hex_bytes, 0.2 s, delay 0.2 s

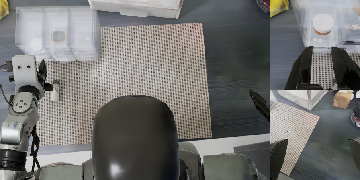R 277 801 160, -39 58 72, 89 4 45, 82. L -243 967 245, -1 59 81, 100 0 1, 25. Camera 1043, 0 98 18, 100 0 0

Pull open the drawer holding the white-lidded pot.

8008008008008008000007A380078D800800800FFF
